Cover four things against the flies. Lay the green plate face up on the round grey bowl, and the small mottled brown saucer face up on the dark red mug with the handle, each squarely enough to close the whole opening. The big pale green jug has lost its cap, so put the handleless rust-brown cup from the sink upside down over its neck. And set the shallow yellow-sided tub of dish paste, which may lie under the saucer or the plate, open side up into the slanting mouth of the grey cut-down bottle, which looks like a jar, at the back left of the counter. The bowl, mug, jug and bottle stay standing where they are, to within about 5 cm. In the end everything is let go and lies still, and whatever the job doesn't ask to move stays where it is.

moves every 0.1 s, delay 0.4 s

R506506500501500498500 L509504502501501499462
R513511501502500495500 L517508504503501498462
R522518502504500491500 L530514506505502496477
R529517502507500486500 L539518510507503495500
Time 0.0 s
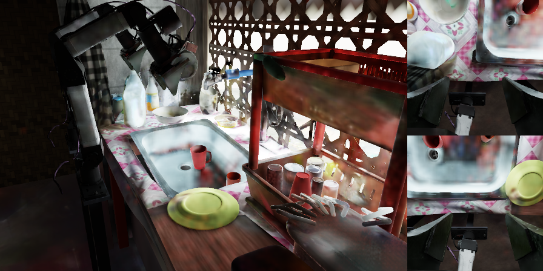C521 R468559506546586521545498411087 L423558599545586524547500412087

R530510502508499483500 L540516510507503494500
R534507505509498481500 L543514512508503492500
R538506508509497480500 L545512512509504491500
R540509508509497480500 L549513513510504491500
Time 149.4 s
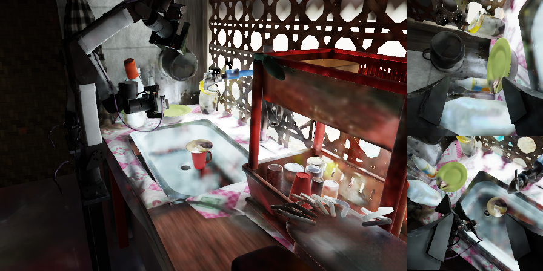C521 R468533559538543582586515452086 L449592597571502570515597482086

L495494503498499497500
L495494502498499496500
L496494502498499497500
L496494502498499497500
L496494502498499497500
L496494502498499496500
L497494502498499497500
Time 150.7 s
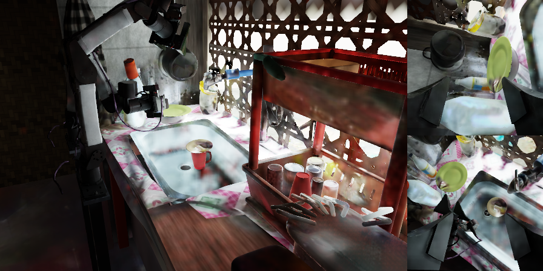C521 R468533559538543582586515452086 L449592597571502570515597482086

L497495502499499497500
L497495502499499497500
L497495502499499497500
L497495502499499497500
L497495502499499497500
L498496501499499497500
L499497501
L500498501
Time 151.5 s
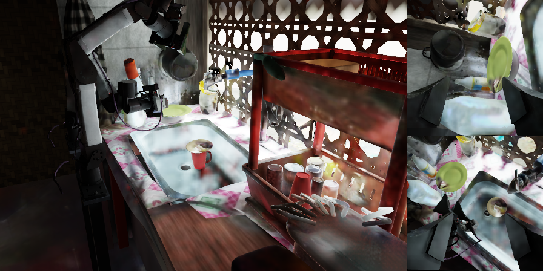C521 R468533559538543582586515452086 L448591597571502570516597482086

L500498501
L500498501
L500498501
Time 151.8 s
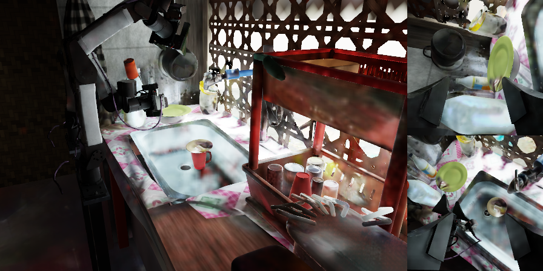C521 R468533559538543582586515452086 L448591597571501571516597482086

done
